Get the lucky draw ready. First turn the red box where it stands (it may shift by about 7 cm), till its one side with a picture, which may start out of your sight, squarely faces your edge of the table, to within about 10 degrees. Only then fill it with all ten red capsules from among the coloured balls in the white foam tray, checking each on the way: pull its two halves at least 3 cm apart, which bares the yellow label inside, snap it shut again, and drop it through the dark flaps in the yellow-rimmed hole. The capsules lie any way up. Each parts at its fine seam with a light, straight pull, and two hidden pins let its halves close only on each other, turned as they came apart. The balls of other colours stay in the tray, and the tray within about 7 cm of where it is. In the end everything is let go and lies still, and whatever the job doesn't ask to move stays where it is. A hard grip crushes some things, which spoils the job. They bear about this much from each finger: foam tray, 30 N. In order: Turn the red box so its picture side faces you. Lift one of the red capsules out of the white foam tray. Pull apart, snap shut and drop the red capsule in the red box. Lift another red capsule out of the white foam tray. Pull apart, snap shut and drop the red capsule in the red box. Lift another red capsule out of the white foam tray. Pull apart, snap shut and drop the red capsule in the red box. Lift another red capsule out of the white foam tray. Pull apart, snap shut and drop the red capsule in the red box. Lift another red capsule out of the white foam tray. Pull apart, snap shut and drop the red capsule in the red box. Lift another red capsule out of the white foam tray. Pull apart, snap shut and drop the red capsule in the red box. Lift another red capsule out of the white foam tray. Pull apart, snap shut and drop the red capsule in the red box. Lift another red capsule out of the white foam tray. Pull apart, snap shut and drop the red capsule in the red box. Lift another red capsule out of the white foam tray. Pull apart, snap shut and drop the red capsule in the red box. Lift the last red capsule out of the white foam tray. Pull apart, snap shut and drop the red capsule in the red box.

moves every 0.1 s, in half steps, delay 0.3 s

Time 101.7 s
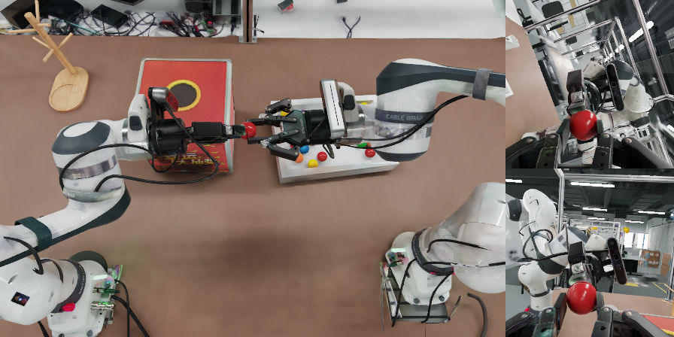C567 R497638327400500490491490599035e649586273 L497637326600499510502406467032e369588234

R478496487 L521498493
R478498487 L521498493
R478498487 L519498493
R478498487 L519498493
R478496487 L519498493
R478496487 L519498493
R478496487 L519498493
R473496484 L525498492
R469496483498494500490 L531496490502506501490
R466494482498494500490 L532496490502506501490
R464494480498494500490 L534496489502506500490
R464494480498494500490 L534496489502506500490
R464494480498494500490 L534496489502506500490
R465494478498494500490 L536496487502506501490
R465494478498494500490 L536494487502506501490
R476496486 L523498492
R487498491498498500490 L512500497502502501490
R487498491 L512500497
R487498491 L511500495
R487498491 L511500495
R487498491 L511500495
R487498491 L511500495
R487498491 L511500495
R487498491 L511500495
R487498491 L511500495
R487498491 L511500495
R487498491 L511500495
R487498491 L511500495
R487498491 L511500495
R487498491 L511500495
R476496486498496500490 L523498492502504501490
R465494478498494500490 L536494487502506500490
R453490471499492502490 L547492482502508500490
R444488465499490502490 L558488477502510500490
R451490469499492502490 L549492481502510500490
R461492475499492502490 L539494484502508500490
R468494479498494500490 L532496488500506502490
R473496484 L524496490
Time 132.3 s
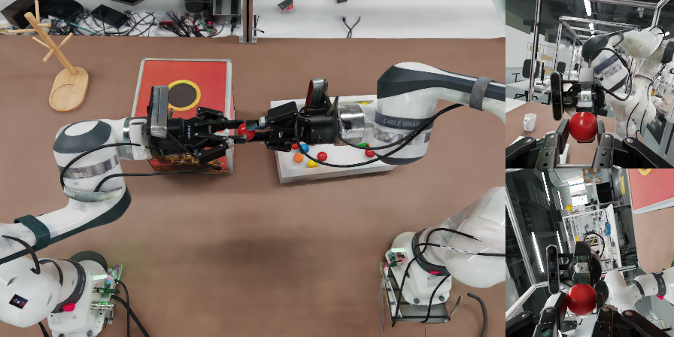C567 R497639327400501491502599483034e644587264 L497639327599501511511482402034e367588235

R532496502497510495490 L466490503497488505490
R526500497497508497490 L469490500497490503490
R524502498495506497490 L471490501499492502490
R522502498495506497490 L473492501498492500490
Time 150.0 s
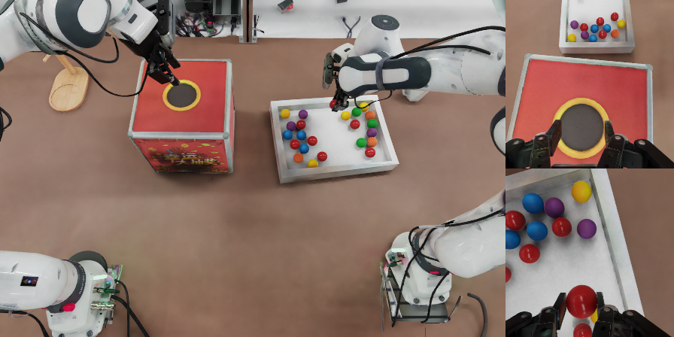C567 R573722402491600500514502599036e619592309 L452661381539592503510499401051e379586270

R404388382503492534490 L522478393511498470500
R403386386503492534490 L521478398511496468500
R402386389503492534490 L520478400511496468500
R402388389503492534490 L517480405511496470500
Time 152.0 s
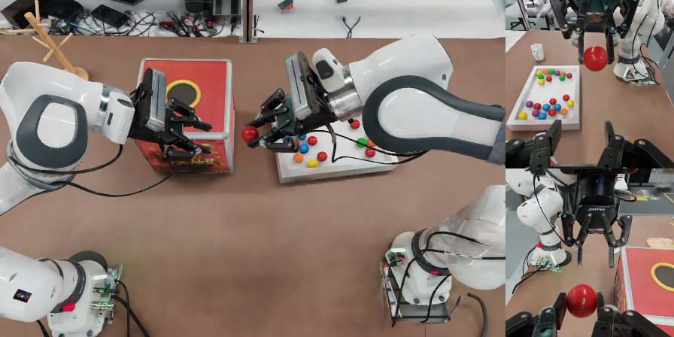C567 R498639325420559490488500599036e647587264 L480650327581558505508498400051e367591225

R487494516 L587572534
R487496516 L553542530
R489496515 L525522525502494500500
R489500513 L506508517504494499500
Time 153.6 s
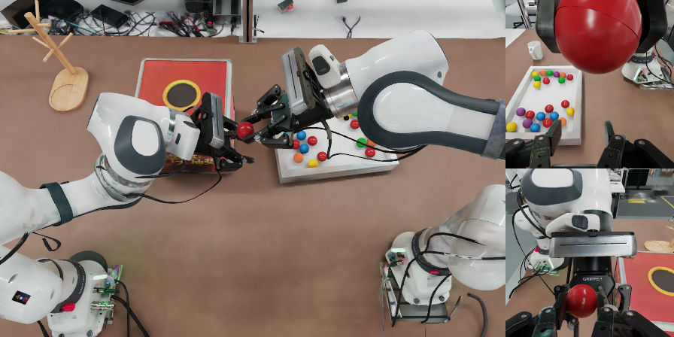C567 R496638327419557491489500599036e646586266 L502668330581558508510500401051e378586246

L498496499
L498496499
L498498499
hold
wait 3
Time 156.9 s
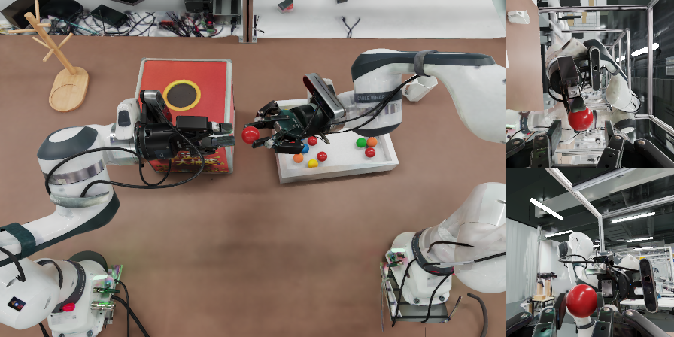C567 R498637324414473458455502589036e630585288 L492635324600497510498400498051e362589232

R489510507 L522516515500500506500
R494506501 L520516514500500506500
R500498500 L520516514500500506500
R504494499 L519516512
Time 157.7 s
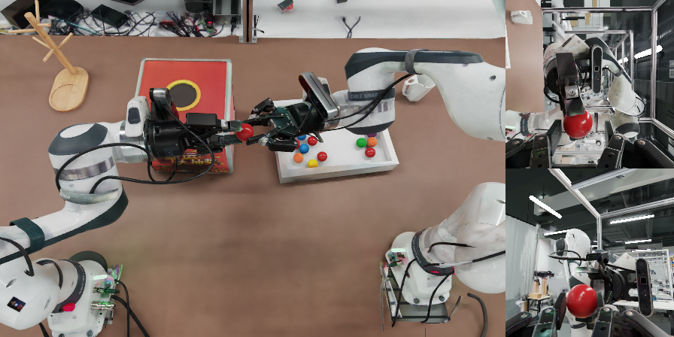C567 R495639327413473458457499590036e626585290 L496637326599499510499400500051e365588235

R505496497 L495498495
R505496497 L495498495
R505496497 L495498495
R505496497 L495498495
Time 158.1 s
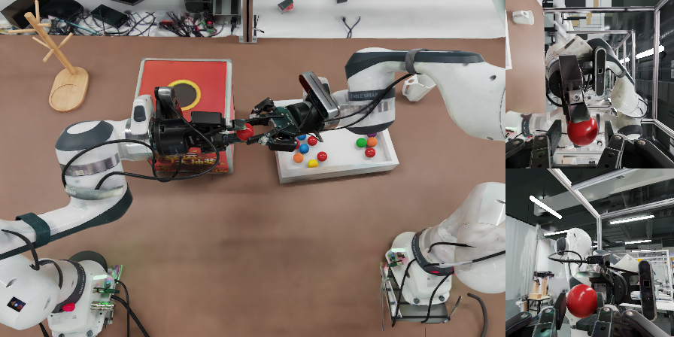C567 R495638327413473458457499590036e626585290 L498638327599500510500400501051e366587238

R505496497 L495496495
R505498497 L495496495
R505500497 L493496498
R503502497 L493496498
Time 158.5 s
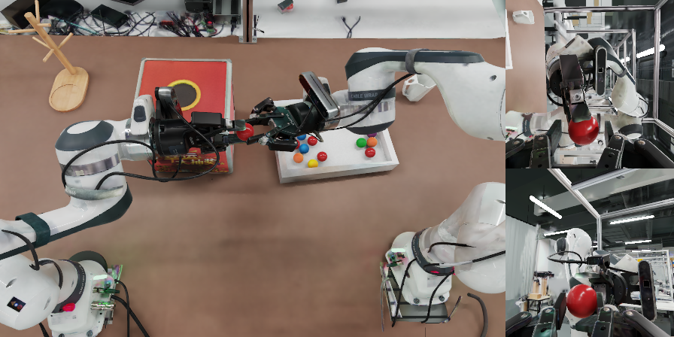C567 R495638327413473458457499590036e627585290 L498638327600500510500400500051e366587238

R504502499 L493496498
L493496498
L495498497
L495500497
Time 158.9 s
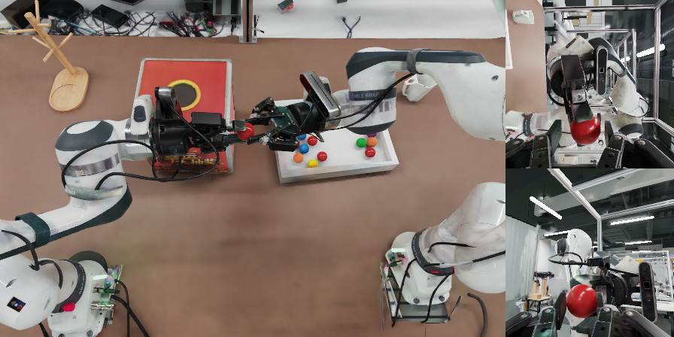C567 R496638326413472458457499590036e627585290 L498638327600500510500400500051e366587238

L496502499
L498504499
hold
hold
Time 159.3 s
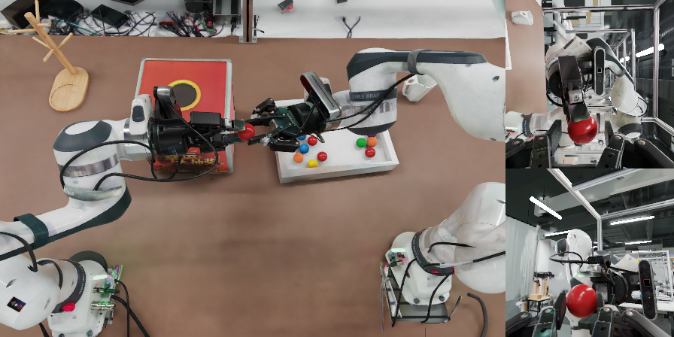C567 R496638326413472458457499590036e627585290 L497637326600500510500400499051e366587237

hold
hold
L500498500500500498460
L500498500500500498460
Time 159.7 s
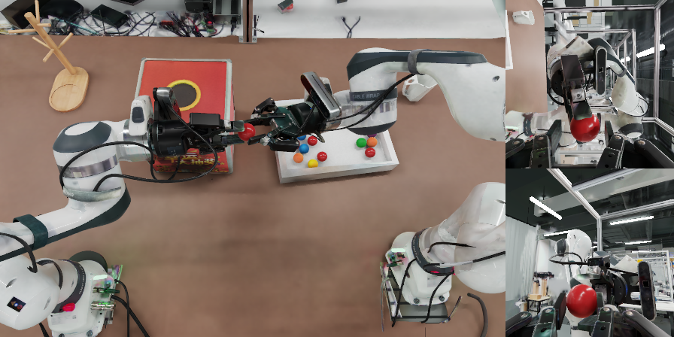C567 R496638326413472459457499590036e627585290 L497638326599500510500400500051e366587237

L500498500500500498460
L500498500500500498466
L500498500500500498466
L500498500500500498466
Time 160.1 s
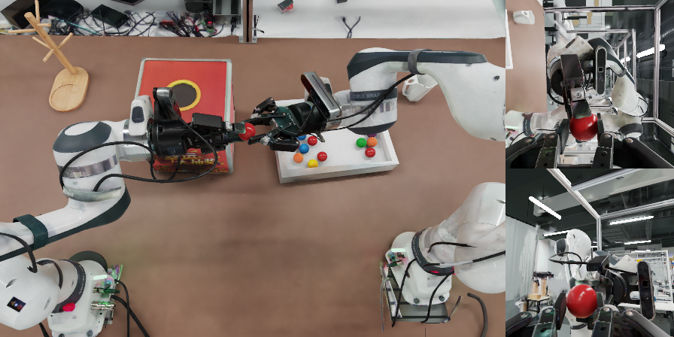C567 R496638327413472459457499590036e627585290 L497638326599500510500400500034e366587237

R498500499500498498517
R498500499500498498517
R498500499500498498517
R498500499500500500512
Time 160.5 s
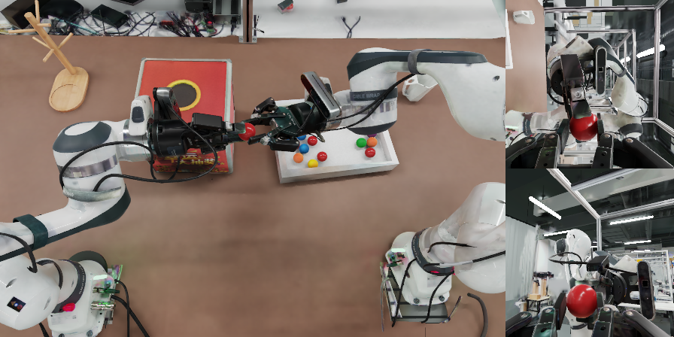C567 R496638327413472459457499590036e627585290 L497638326599500510500400500034e366587237

hold
hold
hold
hold
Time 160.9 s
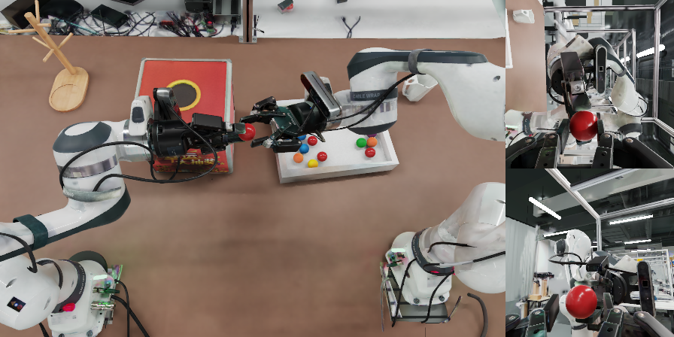C567 R496638326413472459457500590052e628585290 L497638326600500510500400500034e366587237

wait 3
R507504504501502498500
R515506509503504497500
R532506512504514491500
R550506512506522484500
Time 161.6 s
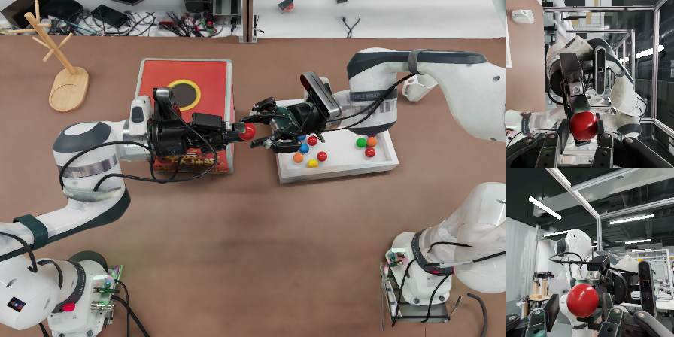C567 R496638326413473459457500590052e628585290 L497637326600500510500400501034e366587237

R554498501508534473500
R555488490508542467500
R538478478507542469500
R523474467506540476500
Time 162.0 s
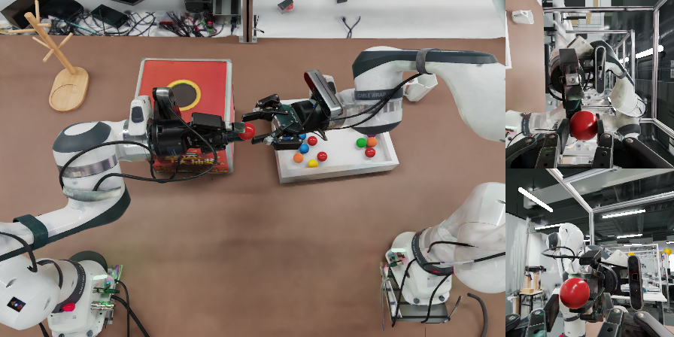C567 R497640330409480465464500593052e632585287 L497637326599500510499400500034e366587237

R503484470502526485500
R486498477498514490500
R479508489495506497500
R475512500494502500500
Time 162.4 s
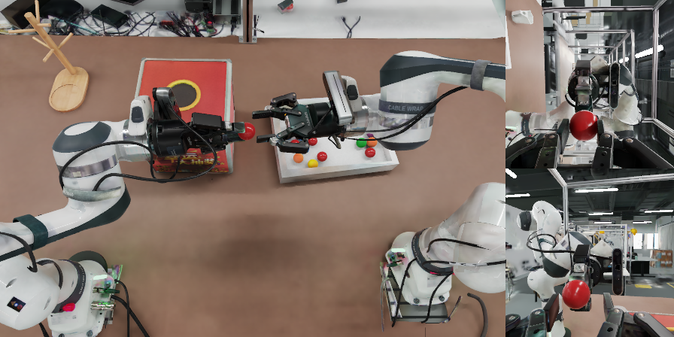C567 R501637329401497486486498599052e649586275 L497637326599499510499400500034e366587237

R478510503
R481510505
R481510505
R480508503
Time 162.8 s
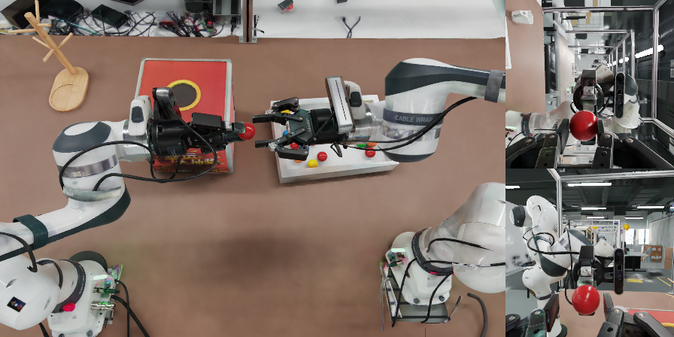C567 R500636327401500490490498599052e653587271 L497637326599499510499400500034e366587237

R480508503
R480508503
R480506503
R484504500
R487500499
R494498500
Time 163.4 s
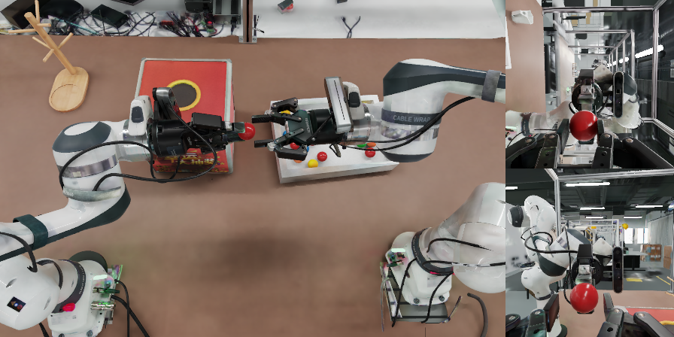C567 R500637327400500490490499600052e652587271 L497637326599499510499400500034e366587237

R500496500
R504496501
R506496500
R506496500
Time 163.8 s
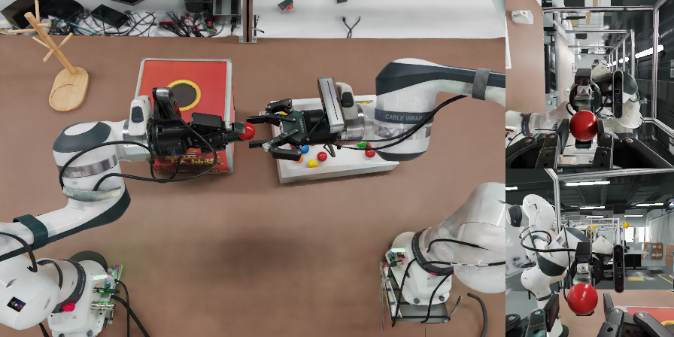C567 R497638327401500490490501599052e649586273 L497637326599499510499400500034e366587237

R506496500
R506498500
R506498499
R505498497
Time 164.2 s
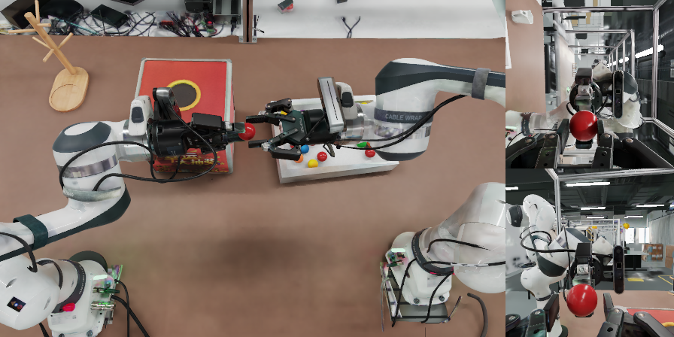C567 R497638327401500490490500599052e649586273 L497637326599499510499400500034e366587237

R505498495
R505498495
R505498497
R505498497500500500460
R506498499500500500460
R505498497500500500460
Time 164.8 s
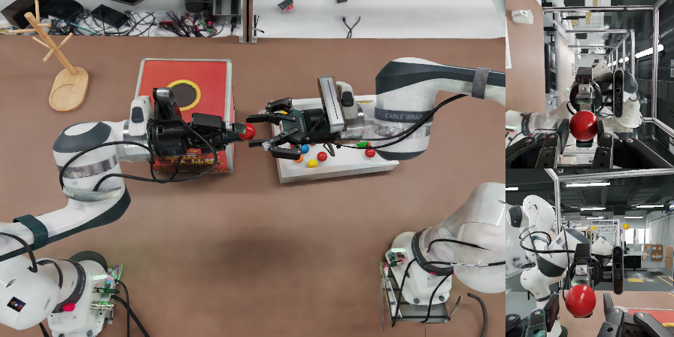C567 R497638327401500490490500599052e649586273 L497637326600499510499400500034e366587237

R506500499500502500464
R506500499500502500466
R504500501500502500466
R504500501500502500466
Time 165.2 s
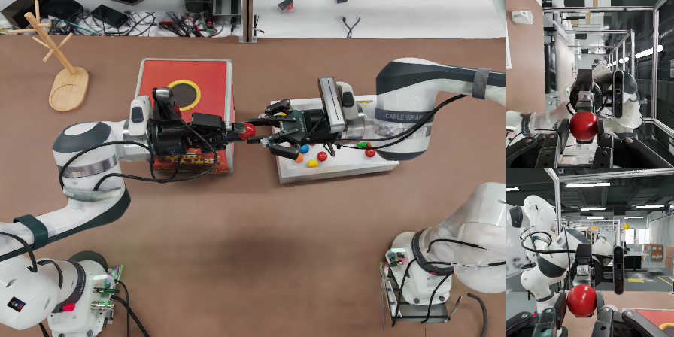C567 R497638327401500490490500599035e649586273 L497637326599499510499400500034e366587237

hold
hold
hold
hold
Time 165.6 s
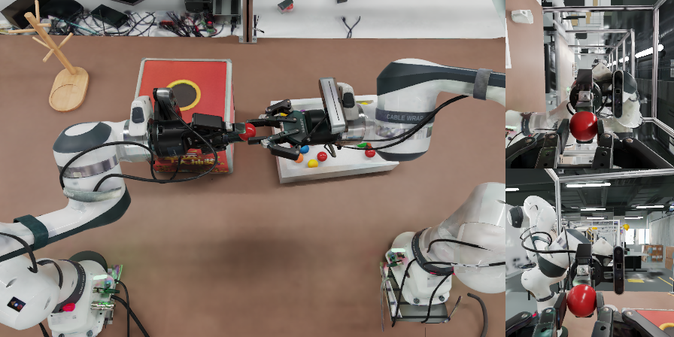C567 R498638327401499490490500599035e650586273 L497637326600499510499400500034e366587237

L499502502
L499502502
L499502502
hold
R507500504500504498490 L491502504499496502490
R514500507501506496490 L485502506499494504490
R521502509501510496490 L479502507500490506490
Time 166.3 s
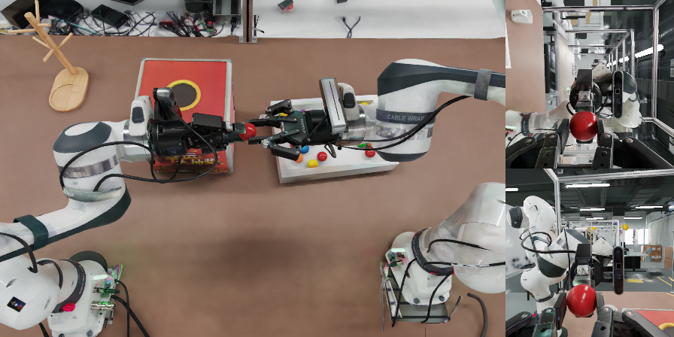C567 R498637327400499490490500600035e650586273 L497637326600499510499400500034e366587237

R526502512500510494490 L473502509500488506490
R525498508501510496490 L470498504500488506490
R518498506501508496490 L471494499498488507490
R511500503501506496490 L470492497497490505490
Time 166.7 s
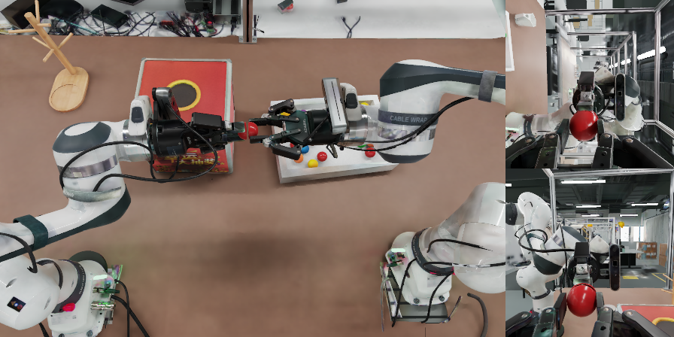C567 R499638328400502494494500600035e652587272 L496638327599501512501400500034e366587236

R507502502 L474492496497490503490
R505502503 L478494493499494502490
R503502505500500498490 L480496493
R503502505 L480496495496496501490
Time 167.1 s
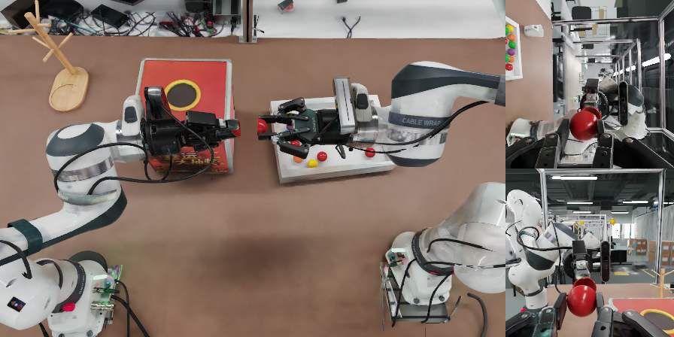C567 R504638330400504500500499600035e656588269 L493639329598505517505400500034e364588234

R503502503500500498490 L481496497
L483494498
R497498497 L485492498
R495498495 L487490499
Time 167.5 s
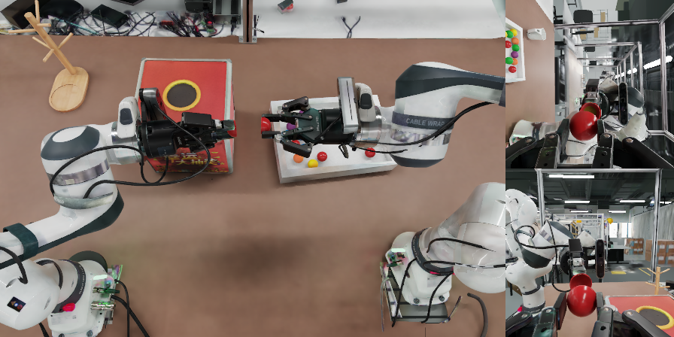C567 R506639332400505502502499600035e657589268 L491640329598506519506400500034e363589232

R493498496 L487490499
R491498496 L489490499
R491498496 L489490499
R491498496 L489490499
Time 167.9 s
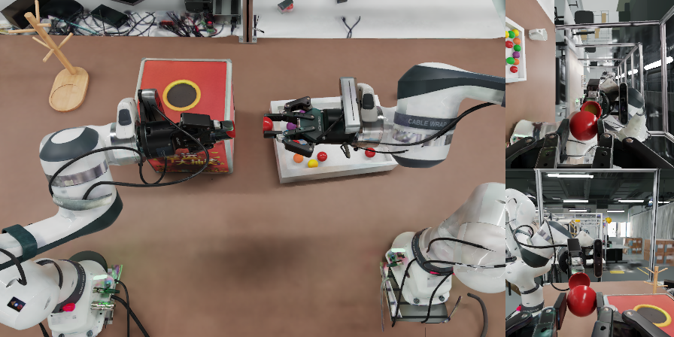C567 R507639332400505503502499600035e658589268 L490640329598506519506400500034e362589231

R491496496 L493494498
R491496498 L495498497
R492496500
R492498502 L502504500
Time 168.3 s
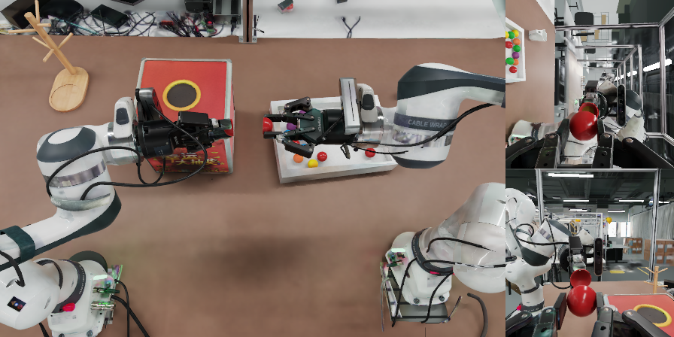C567 R506639331400505502502498600035e658589267 L489639329598506520505400501034e362590230

R495498503 L502504500
R495500503 L504504501
R495502503 L504502501
R495504503
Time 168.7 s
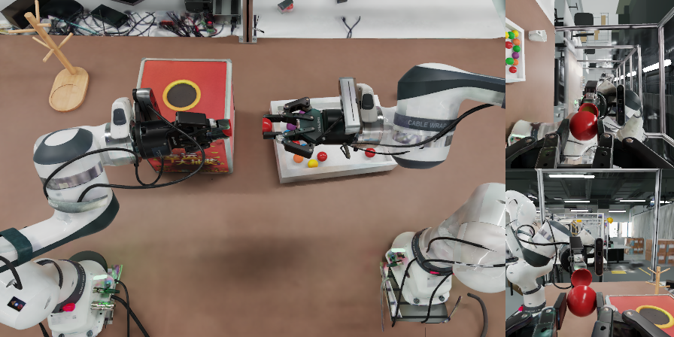C567 R506639331400505501501499600035e658589267 L488638329598506520505400501034e361590229

R495506503
R495506503
R495506503
R497504503
hold
